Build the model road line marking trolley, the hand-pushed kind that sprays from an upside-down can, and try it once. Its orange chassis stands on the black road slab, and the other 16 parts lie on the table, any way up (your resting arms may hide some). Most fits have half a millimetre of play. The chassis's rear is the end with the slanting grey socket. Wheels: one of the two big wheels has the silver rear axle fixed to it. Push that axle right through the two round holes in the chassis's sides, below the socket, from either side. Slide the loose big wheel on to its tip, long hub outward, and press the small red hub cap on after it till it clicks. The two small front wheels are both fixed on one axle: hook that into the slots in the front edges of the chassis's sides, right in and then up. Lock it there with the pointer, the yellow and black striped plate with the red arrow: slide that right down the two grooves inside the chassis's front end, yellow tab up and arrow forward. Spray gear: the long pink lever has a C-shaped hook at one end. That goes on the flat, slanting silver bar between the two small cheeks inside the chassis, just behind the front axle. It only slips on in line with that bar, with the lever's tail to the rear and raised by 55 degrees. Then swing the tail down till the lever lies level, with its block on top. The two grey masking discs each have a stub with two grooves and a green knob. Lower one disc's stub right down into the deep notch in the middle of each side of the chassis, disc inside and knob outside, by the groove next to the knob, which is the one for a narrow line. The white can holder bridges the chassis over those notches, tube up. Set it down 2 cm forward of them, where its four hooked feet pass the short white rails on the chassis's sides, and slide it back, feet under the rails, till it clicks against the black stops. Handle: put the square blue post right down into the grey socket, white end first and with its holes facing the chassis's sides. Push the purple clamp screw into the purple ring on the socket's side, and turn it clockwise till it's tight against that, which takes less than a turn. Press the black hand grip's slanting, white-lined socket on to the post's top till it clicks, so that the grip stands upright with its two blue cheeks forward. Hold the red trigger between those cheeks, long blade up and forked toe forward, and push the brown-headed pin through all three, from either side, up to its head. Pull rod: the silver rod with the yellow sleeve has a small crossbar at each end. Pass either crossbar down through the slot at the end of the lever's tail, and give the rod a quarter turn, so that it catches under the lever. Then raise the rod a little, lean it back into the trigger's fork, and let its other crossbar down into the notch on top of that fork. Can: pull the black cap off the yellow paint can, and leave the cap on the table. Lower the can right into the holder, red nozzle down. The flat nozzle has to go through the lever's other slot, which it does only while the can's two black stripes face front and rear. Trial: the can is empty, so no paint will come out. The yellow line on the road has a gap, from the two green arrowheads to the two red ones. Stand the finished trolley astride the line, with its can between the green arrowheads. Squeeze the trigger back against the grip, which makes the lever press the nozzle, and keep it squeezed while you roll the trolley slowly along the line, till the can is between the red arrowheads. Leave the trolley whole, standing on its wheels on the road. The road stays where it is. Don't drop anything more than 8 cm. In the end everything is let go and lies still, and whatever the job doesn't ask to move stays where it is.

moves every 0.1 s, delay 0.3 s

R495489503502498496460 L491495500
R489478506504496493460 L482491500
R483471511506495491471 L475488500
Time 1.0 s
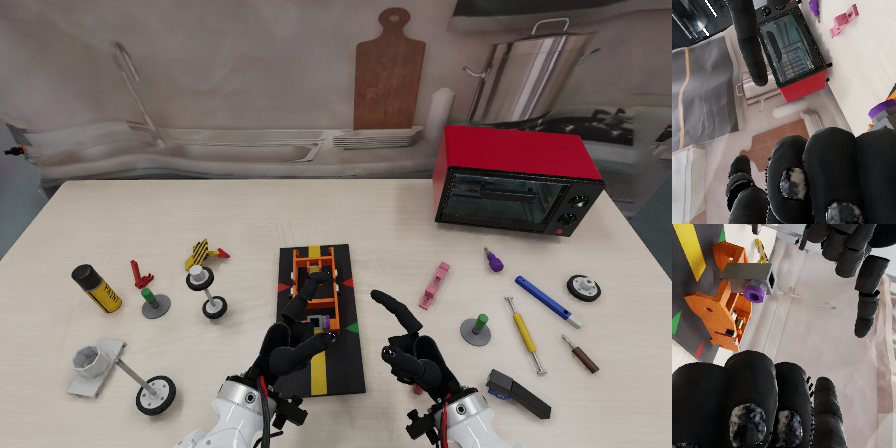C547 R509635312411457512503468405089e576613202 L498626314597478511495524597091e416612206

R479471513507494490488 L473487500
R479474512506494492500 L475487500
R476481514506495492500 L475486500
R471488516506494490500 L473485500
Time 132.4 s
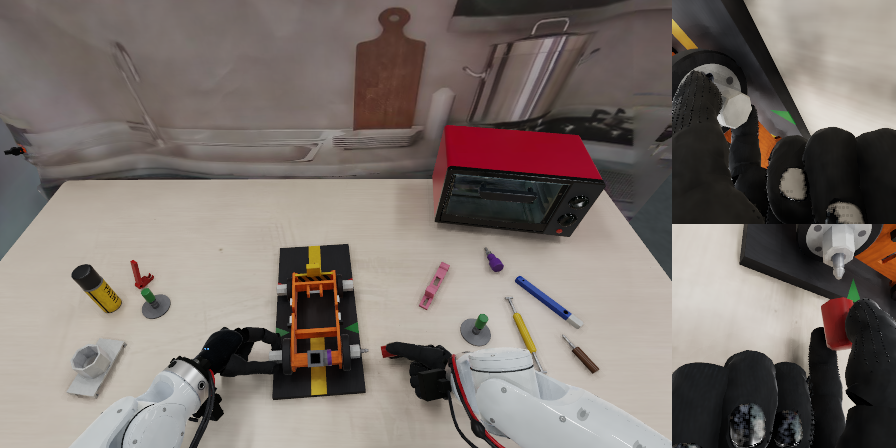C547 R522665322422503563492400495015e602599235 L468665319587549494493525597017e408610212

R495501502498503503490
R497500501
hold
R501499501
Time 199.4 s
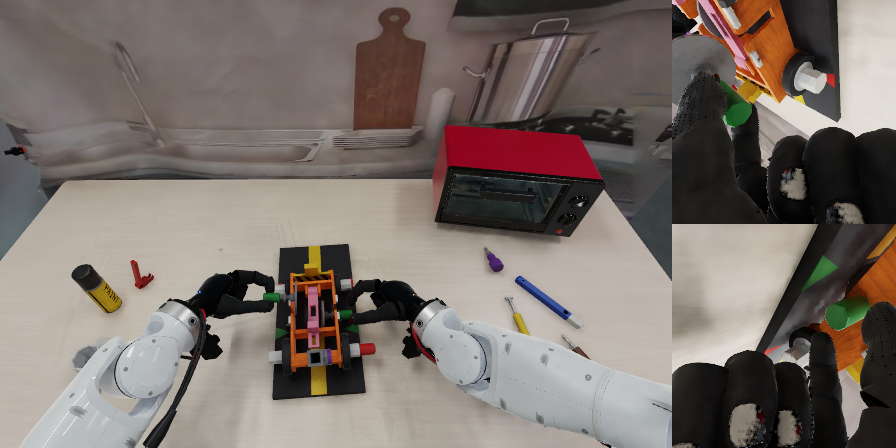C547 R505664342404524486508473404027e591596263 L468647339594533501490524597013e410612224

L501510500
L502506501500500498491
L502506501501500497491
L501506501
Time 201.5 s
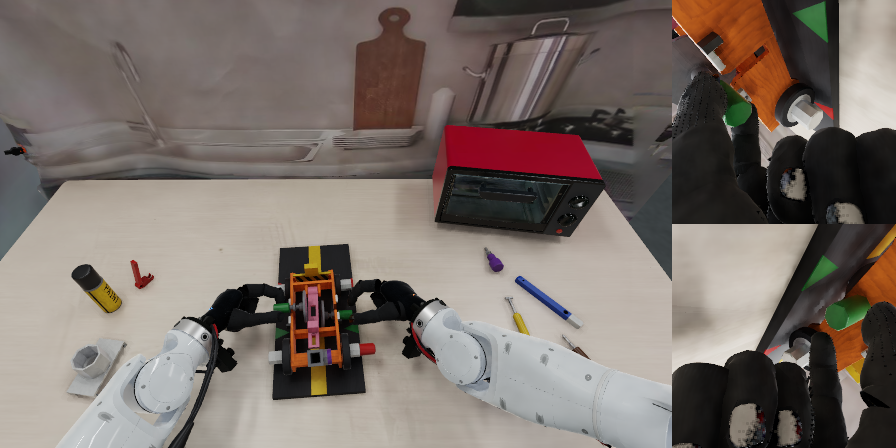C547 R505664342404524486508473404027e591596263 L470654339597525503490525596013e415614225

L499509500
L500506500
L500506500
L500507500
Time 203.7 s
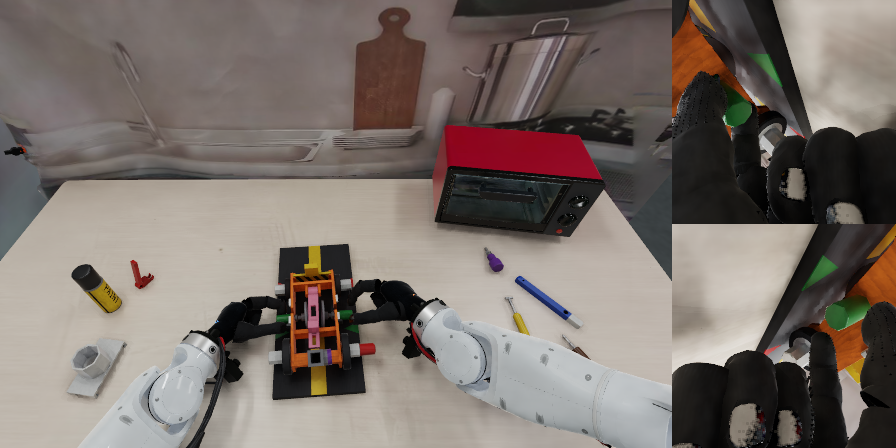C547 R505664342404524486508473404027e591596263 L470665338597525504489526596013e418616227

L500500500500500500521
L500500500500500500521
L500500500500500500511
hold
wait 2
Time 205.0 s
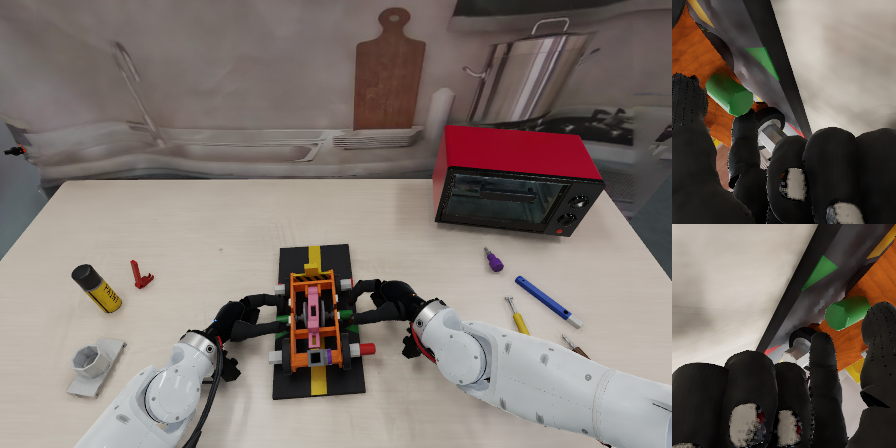C547 R505664342404524486508473404027e591596263 L468664339597525504490525596027e417615227

L467497494499496506532
L464497491499496508532
L470498491499497508515
L470498491500496508500
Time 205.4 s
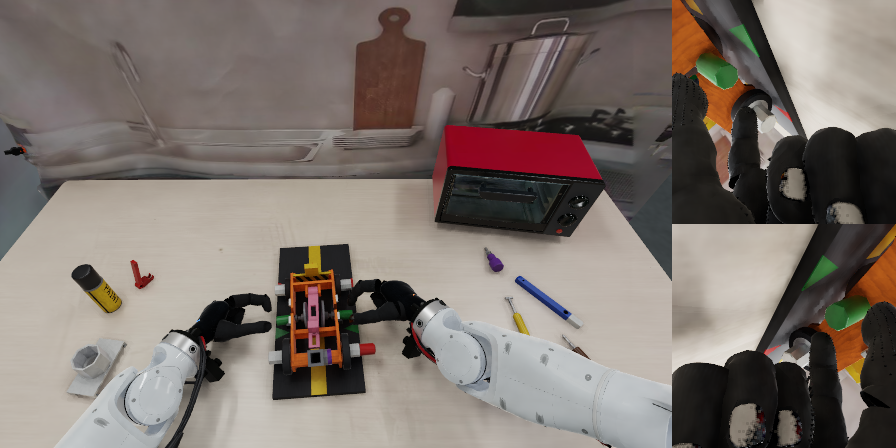C547 R505664342404524486508473404027e591596263 L460663338596528506487525596035e413614225

L467497489500496508500
L464497489499495509500
L465497490499495509500
L466497489499496509500
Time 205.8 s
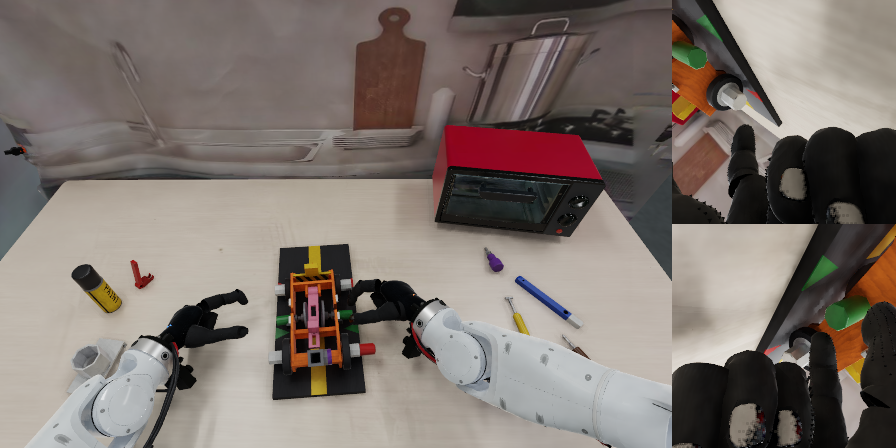C547 R505664342404524486508473404027e591596263 L448662334592539511479524595059e407610218

L465497489499496509500
L465496489500495509500
L464497489500495510500
L465498489499496509500
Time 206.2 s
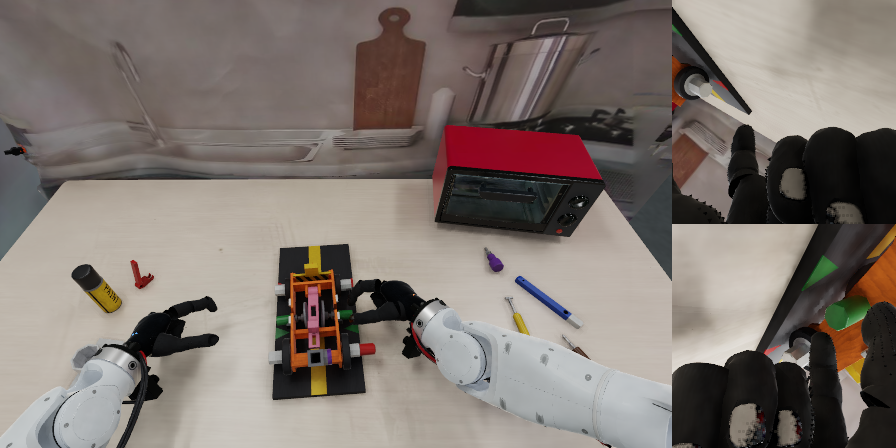C547 R505664342404524486508473404027e591596263 L434661330585550516470522593059e401605212

L465497490499496509500
L464497490499495510500
L465496490499495509500
L466496489499496509500
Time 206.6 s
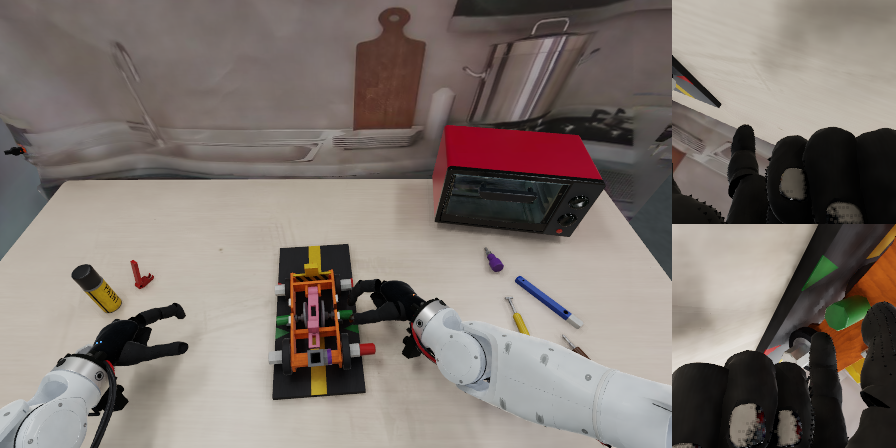C547 R505664342404524486508473404027e591596263 L420660326577561520462518591059e396600207

L465497489500496510500
L465497490500495509500
L465498490499495509500
L465497490499496509500
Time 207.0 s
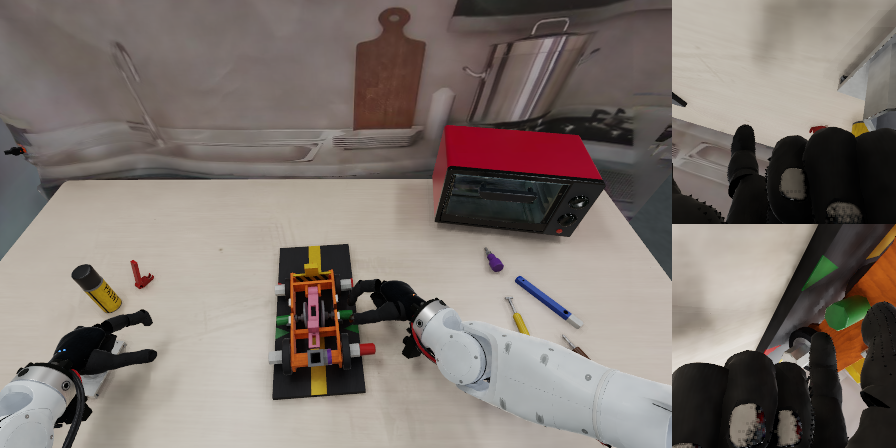C547 R505664342404524486508473404027e591596263 L404659321565572525453512587059e392594202

L466497490499496509500
L468498491499496509500
L472498492499496507500
L476499493500497506500
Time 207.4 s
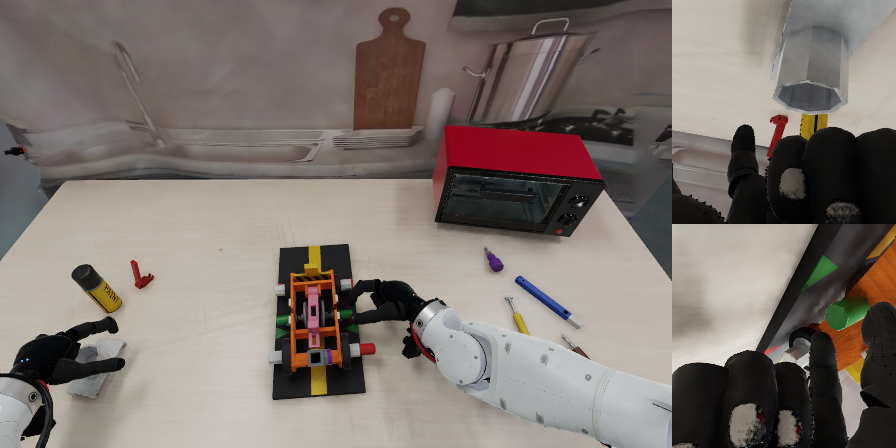C547 R505664342404524486508473404027e591596263 L392658318556578528447508585059e390590199

L480500494500498505500
L484500495499498504500
L488499497499498503500
L491501498500499503500
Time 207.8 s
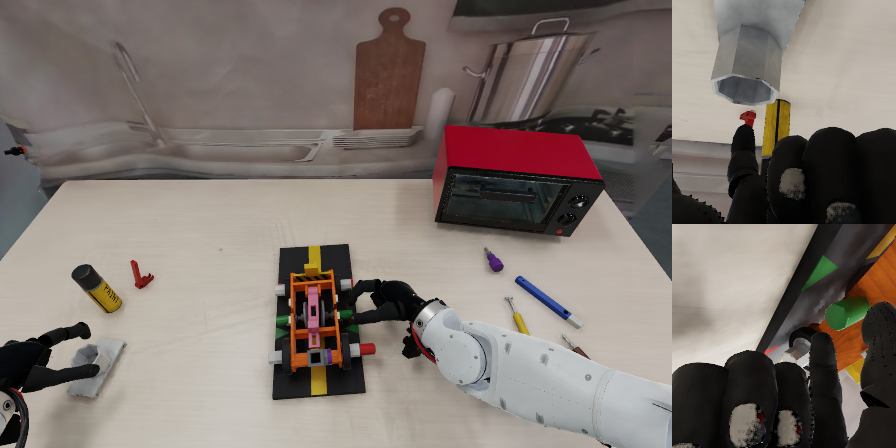C547 R505664342404524486508473404027e591596263 L382658315547583530443503582059e389587197

L492503499500499503500
L493505499
L494505499499499502500
L494504499499499503500
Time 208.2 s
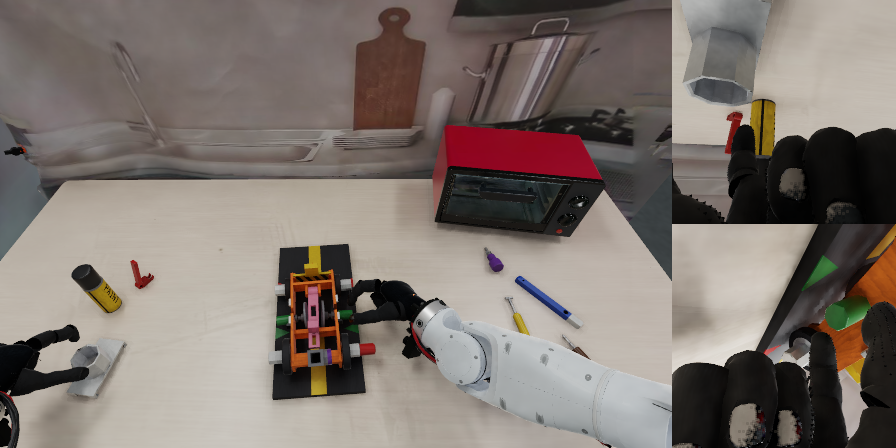C547 R505664342404524486508473404027e591596263 L377658314542585530441500581059e388586197

L494503500
L496502500
L498500500
hold
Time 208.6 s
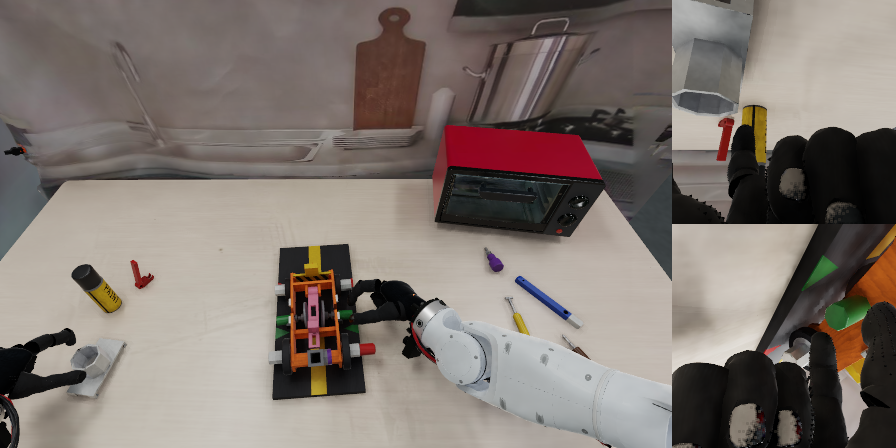C547 R505664342404524486508473404027e591596263 L376660313540587530440500580059e388587197

hold
L502505504
L504510506
L504512506
L502508503
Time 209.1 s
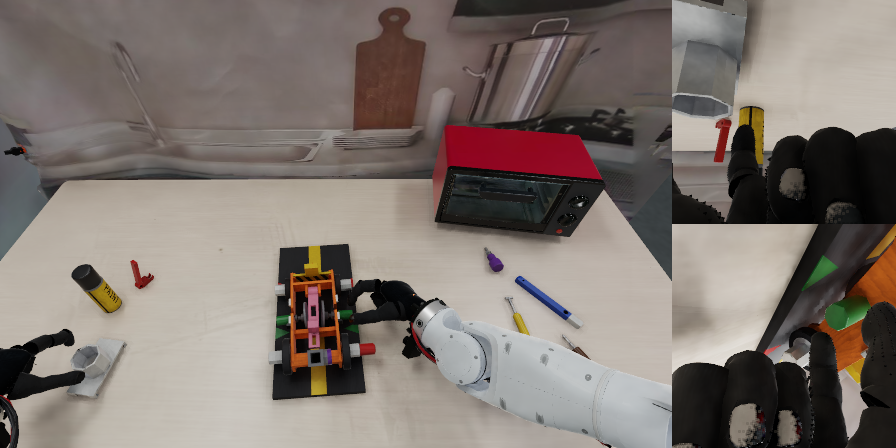C547 R505664342404524486508473404027e591596263 L375661314540587530440499580059e388587198

L502506502
L502506502
L502506501
L502506502
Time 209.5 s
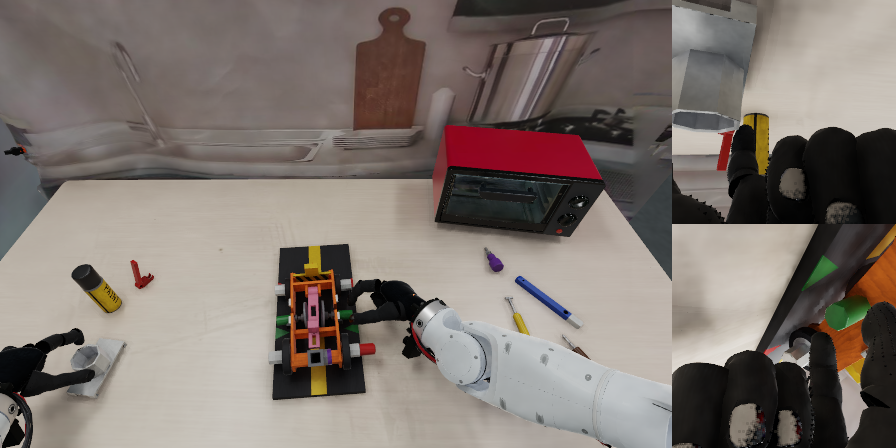C547 R505664342404524486508473404027e591596263 L377664316540587530440499580059e389589200

L502507502
L502507502
L501504501
L500501500500499500460
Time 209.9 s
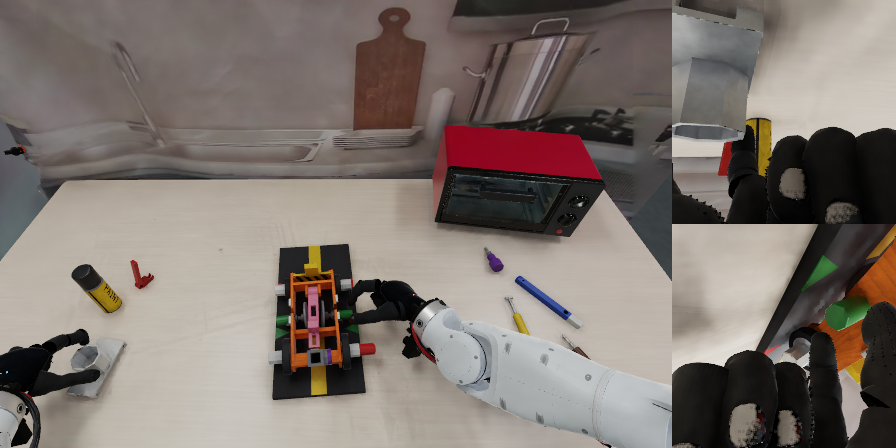C547 R505664342404524486508473404027e591596263 L378666316540587530440499580059e390591202

L500500500500499500460
L500501500500499500460
L500501499500500500460
L500501499500500500460
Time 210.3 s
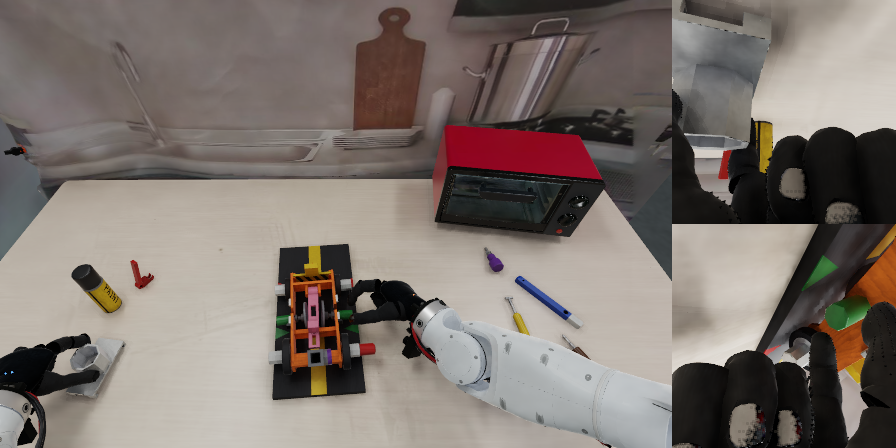C547 R505664342404524486508473404027e591596263 L378668317539587531440499580044e390592202

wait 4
R507496501 L503491500500502500490
R514493502 L507481501500503500490
R516487503 L519479508500508500490
R513482502 L529483512501511500490
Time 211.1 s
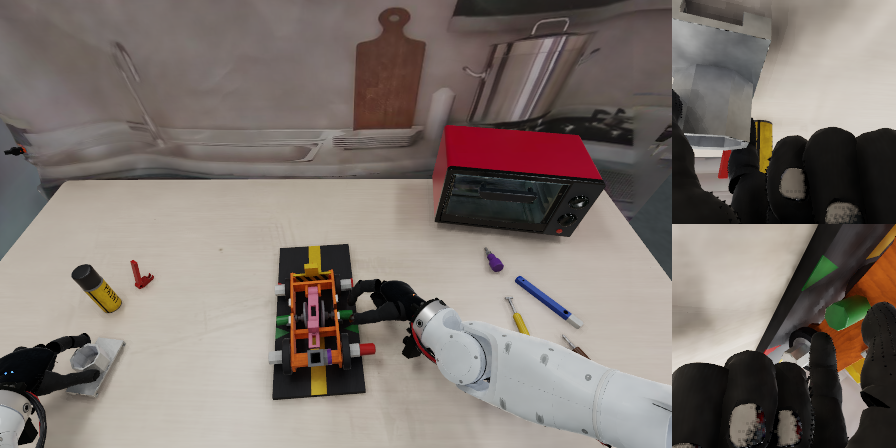C547 R505664342404524485508473404027e591596263 L378667317539587530440499580044e390592202

R510480501 L533488511501512500490
R509481501 L534489512501513500490
R507482501 L535489513501513500490
R507483501 L535489513501513500490
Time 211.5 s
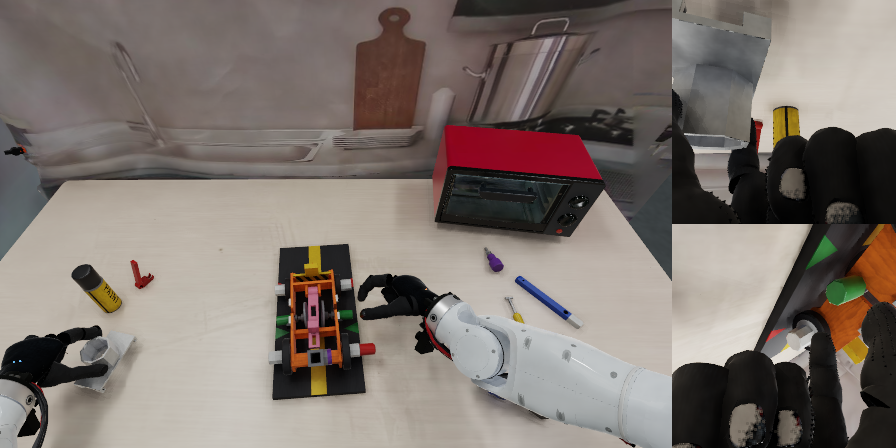C547 R511658342404524485508473404027e596592261 L388662319543587524451500587044e387588203

R505488501 L524491509500509500490
R500493495504500499509 L523491510501508500490
R495496489507500497509 L530490512501511500490
R493499483508500497505 L536489513501513500490
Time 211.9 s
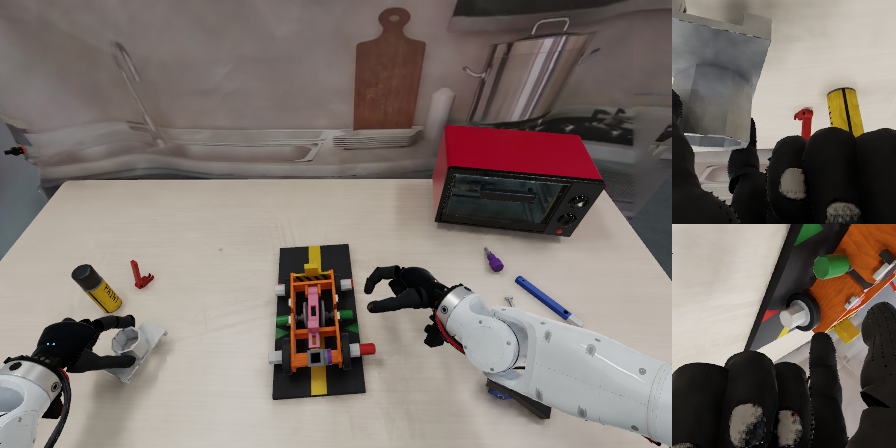C547 R513653342404524485508473404027e600589260 L400659322546587518464500593044e385588206

R495500487505500499500 L523491510501509500490
R495500486505500498500 L524491509501509500490
R494498484509500497500 L530491510500511500490
R491498478510500497500 L535489512501513500490
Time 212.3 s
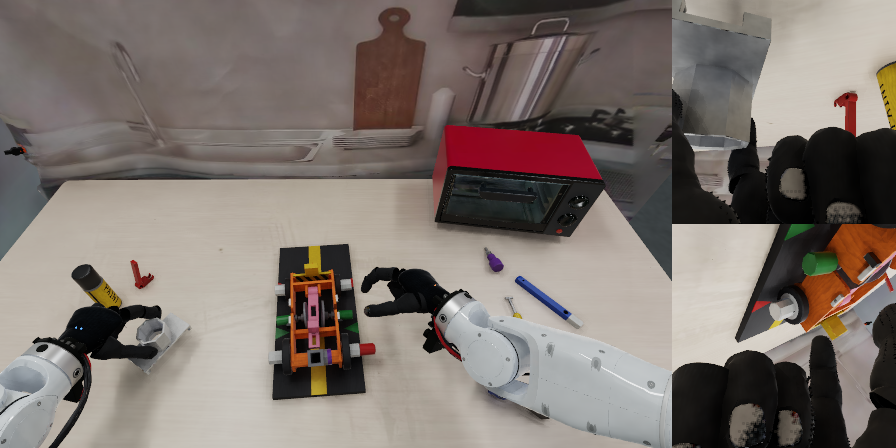C547 R512651338405529488507482402035e602588258 L411657326549587511478500598044e384588211

R494500484506500498500 L523491510501508500490
R494499485506500498500 L522491510501508500490
R494497484509500497500 L530490511501511500490
R491498478509499497500 L535489512501512500490
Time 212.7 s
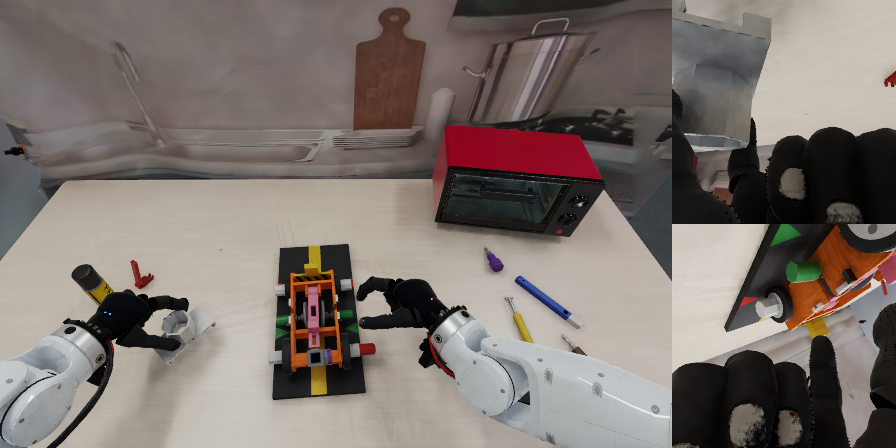C547 R509650332406533492506495400035e603589255 L423654329550587503493500600044e384590217

R495500485506500498500e501505491 L523492509501508500490
R494500486506500498500e500506491 L523493509501508500490
R493497485509501497500 L529493510500511500490
R490496481510500497500 L535489512501513499490
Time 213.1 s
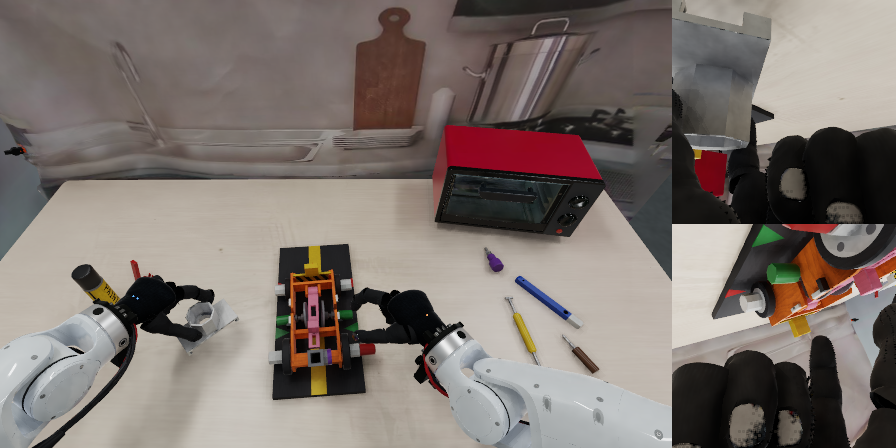C547 R506649326408538497507507400035e603590253 L434651332549587497508499600044e386593223

R493499485506500499500 L522492510501508500490
R493499485506500499500 L522493510501507500490
R491498483509500497500 L529492510500511500490
R488498479510499497500 L535489512500513499490
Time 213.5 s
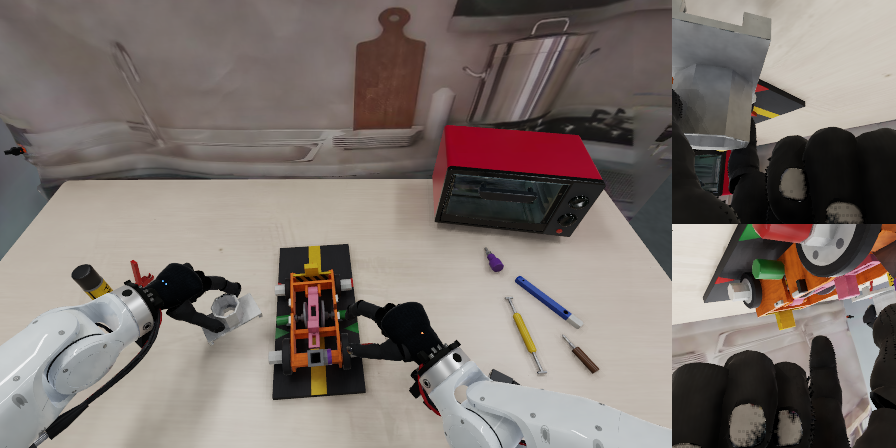C547 R504647321409542502506518402035e603592251 L445650335549587490521500598044e388596229

R492499485506499498500 L521492510501508500490
R491502490504500499500 L522493510501507500490
R488503492506500498500 L529494510501510500490
R485505489506500498500 L536491512501513499490
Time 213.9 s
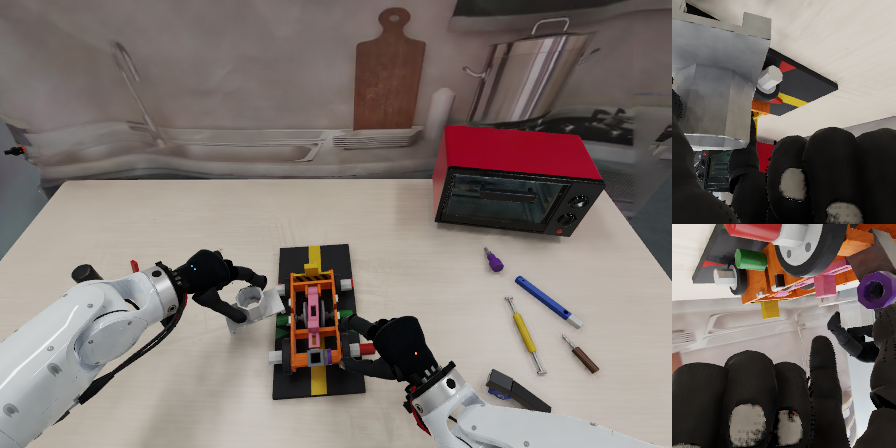C547 R501646315411545507507530405035e602594250 L456648338547587483535500594044e392599238

R491504493503500499500 L521493509500508500490
R496503496 L520493510501507500490
L524495509501509500490
L526494509501509500490
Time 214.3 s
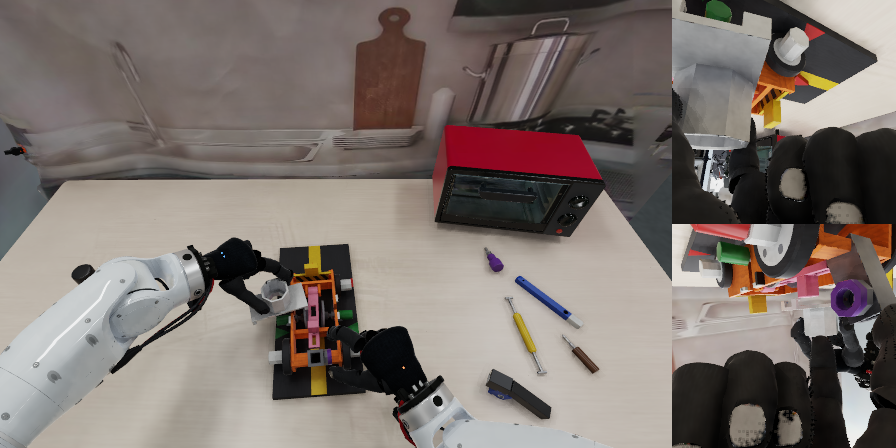C547 R496647312412546511508537407035e599597250 L467646341544587476548500588044e398601247

L519495509500506500490
L515496507500505500490
L511500505500504500490
L507502504501503500490
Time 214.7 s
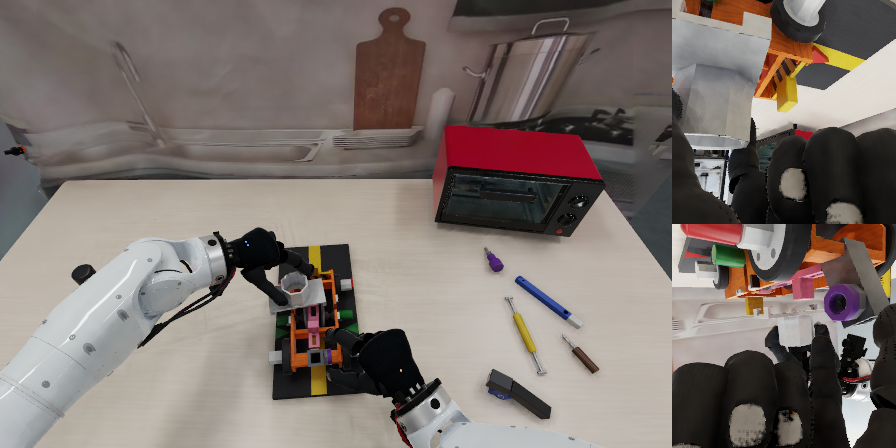C547 R495647311412546511508537407035e599597250 L476645344541587472557500582044e403601255

L505503503501503500490
L505502503
L505502504500502500490
L505502503
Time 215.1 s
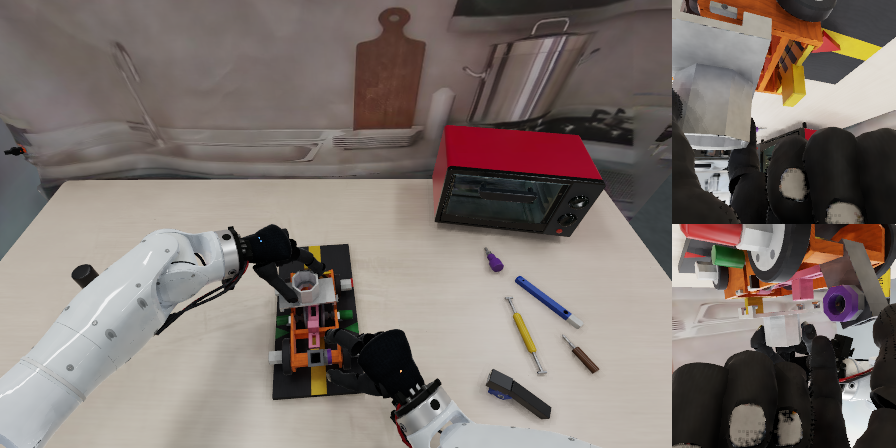C547 R495648311412546511508537408035e599597250 L481646345539587469562500579044e407601259

L505502503500502499490
L503500502e499495507
L501498502e496495505
L498498503
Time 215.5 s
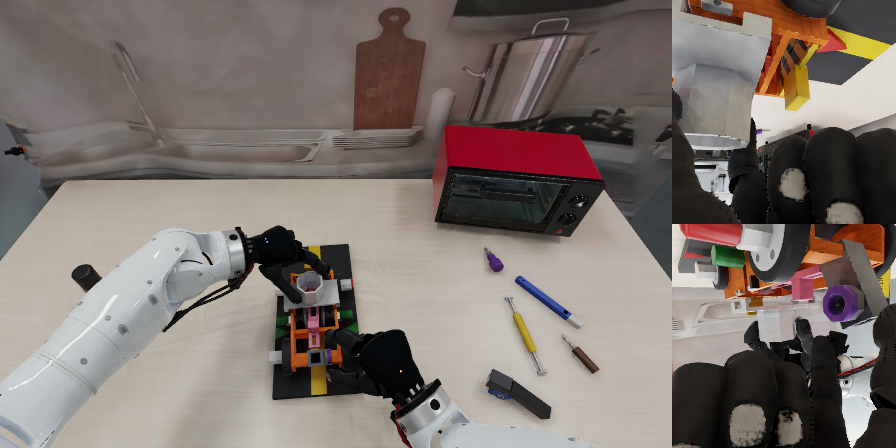C547 R495648311412546511508537408035e599597250 L483648346538587468564500577044e409601261

L499498502
L499497502
L499497502
L499497502
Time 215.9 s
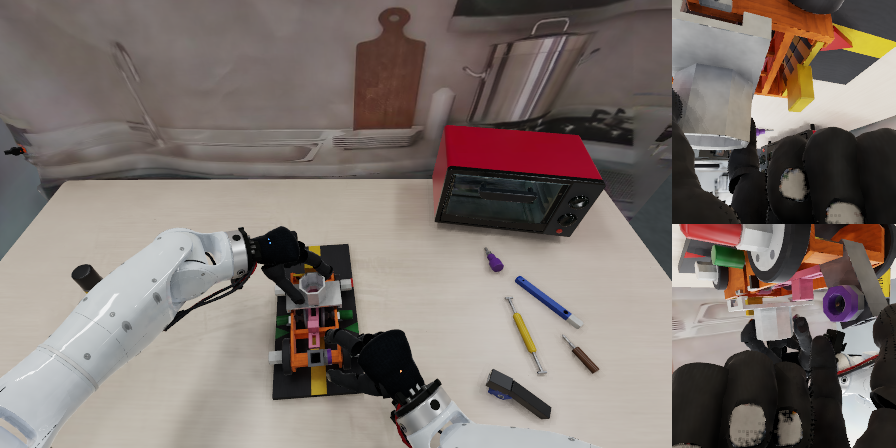C547 R495648311412546511508537408035e599597250 L484648346538586467565500576043e408600262

L500498501
hold
hold
hold
hold
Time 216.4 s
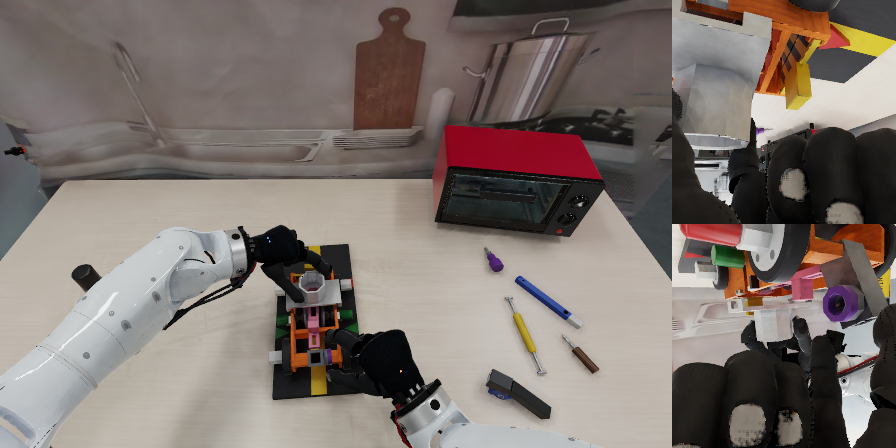C547 R495648311412546511508537408035e598598250 L483648347538586468565500576043e408600262

R494503501
R489506501
R488506501
R494504501
R495504501
R495505501
R494504500
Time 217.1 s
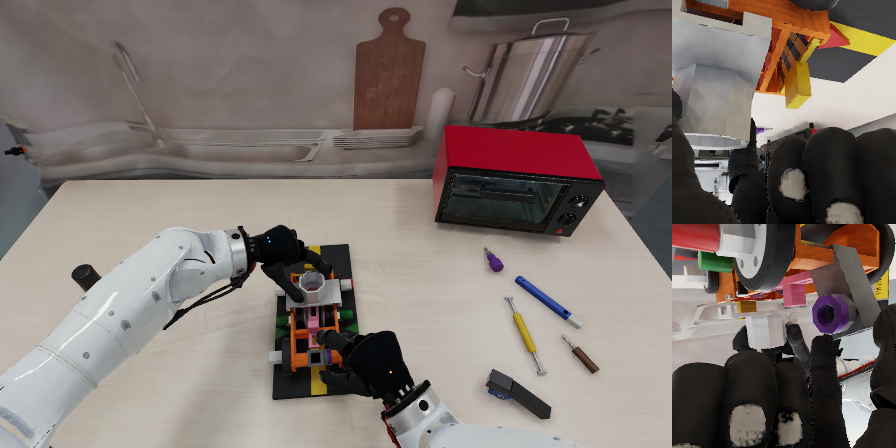C547 R491649312412546511508538408035e595600251 L483648347538586468565500576043e408600262

R495504500 Le496496502
R494504501 Le495495502
R494504501
R496503501
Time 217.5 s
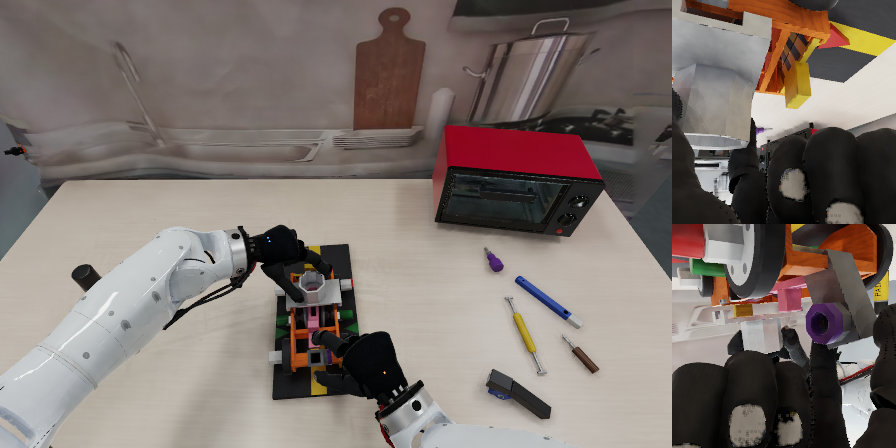C547 R489651312412546511508538408035e593602251 L483647347539586468564499577043e408600263

R499502500500500499463
R500501500500500499463
R500501500500500500481
R500501500500500500481
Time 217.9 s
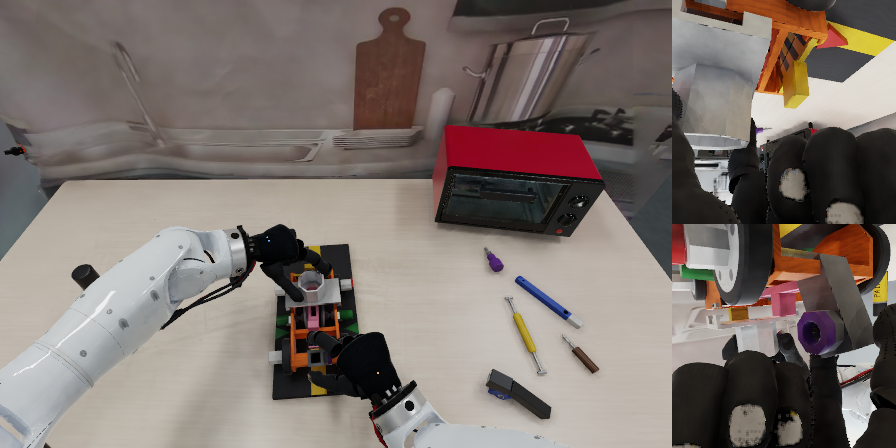C547 R487651312412546511508538408022e592603252 L483648347538587468565500576043e407599263

R500501500500500500482
hold
hold
hold
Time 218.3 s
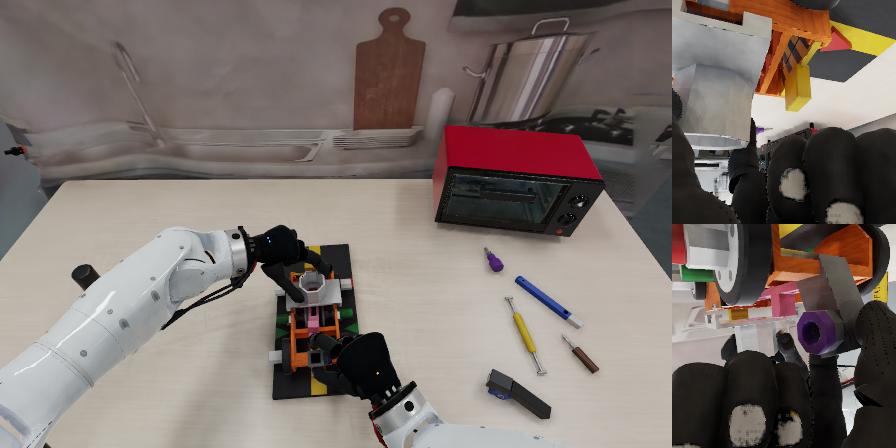C547 R487651312412546512508538408022e592603252 L483648347538586468565500576043e407599263

hold
L499499499
L499499498501501501490
L499503499
L500506499
L500508499
L502508499
L501508499
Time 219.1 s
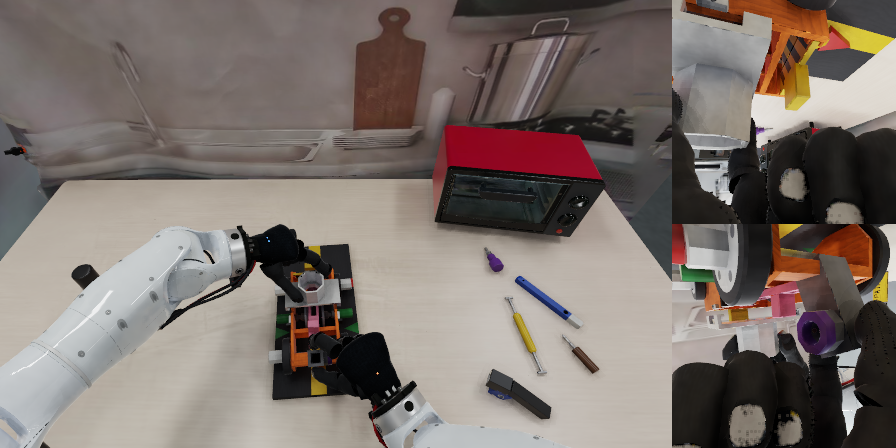C547 R487651312412546512508538408022e592603252 L483648347537587469565499576043e407599263

L501509498
L501506499
L501504499
L500502499
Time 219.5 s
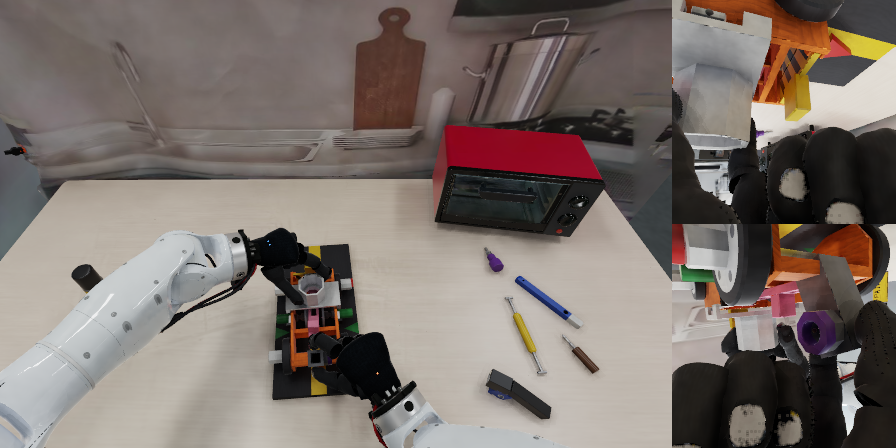C547 R487651312412546512508538408022e592603252 L483650347538587469565499576043e408599263

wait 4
L501501497
L501501495
L500501494
L500501493
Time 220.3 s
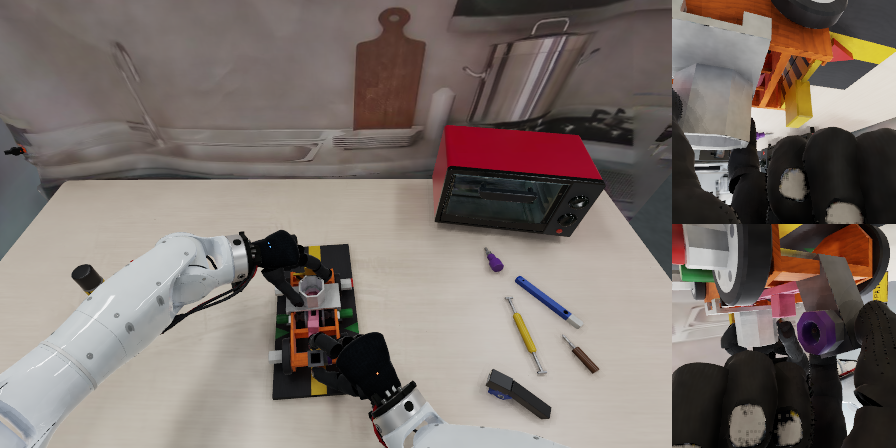C547 R487651312412546512508538408022e592603252 L483651346537587468565499576043e408599263

L500501493499499501490
L500501493
L500501494498500500490
L500501493
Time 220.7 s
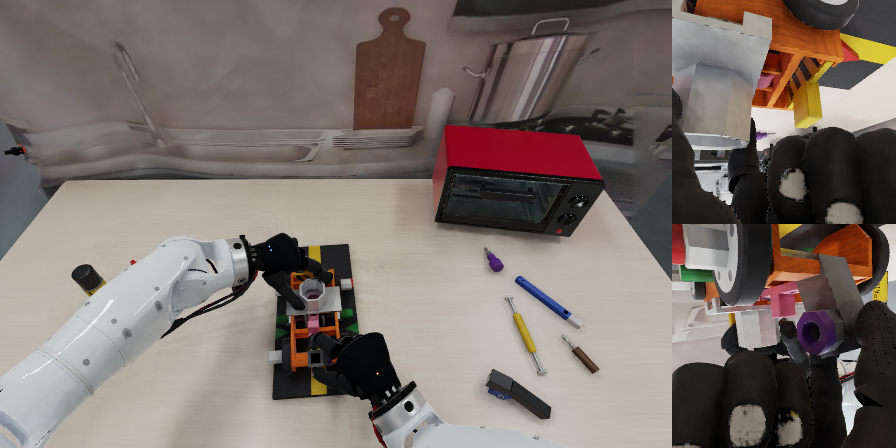C547 R487651312412546511508538408022e592603252 L484651344537587468565500576043e407600262

L500501493
L500501493498501500490
L500501496
L500501497
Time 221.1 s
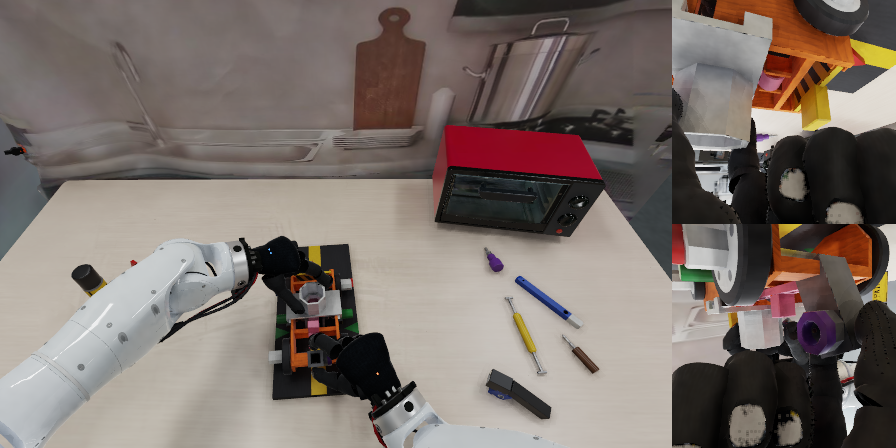C547 R487651312412546511508538408022e592603252 L484651342537587467565501576043e406600261

hold
hold
hold
hold
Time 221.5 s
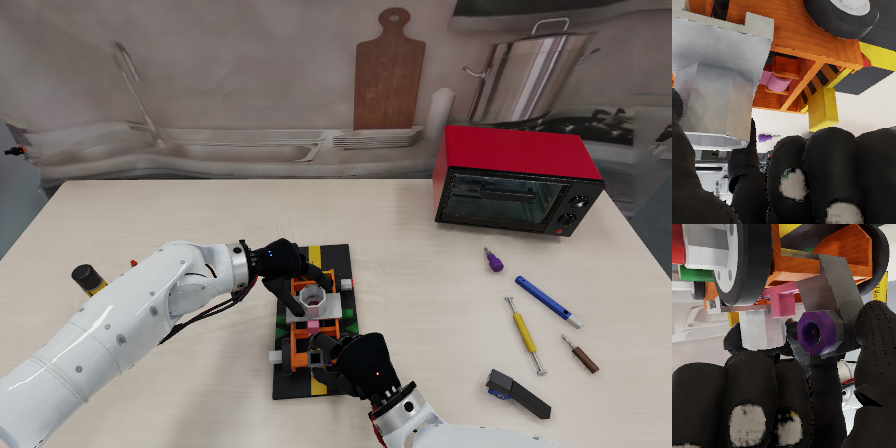C547 R487651312412546511508538408022e592603252 L484651341537586466565502576043e406600260

hold
L499500499501500500490
L500500500
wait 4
L500500500501499500522
L500500500500499500522
L500500501500500500516
L500499502
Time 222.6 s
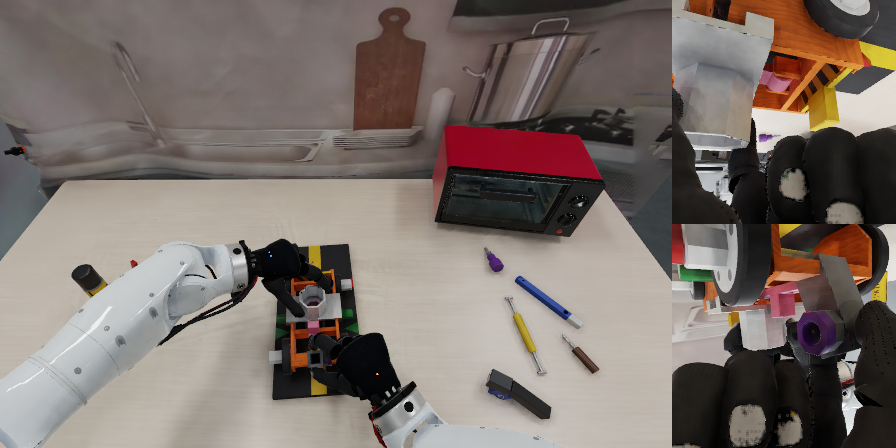C547 R487651312412546511508538408022e592603252 L484651341537587467565501576043e406600260

L500498501
hold
hold
L498497502
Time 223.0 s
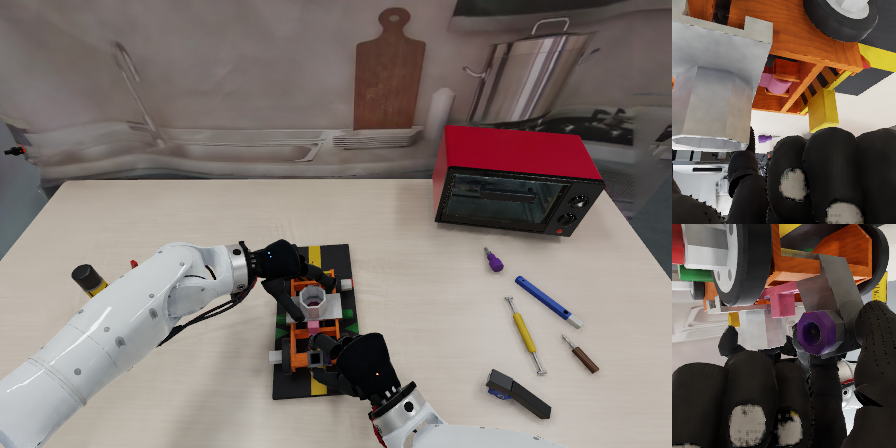C547 R487651312412546511508538408022e592603252 L484652341537587466565501576059e406600260

L497495503
L497493504
L497492503
L496492503
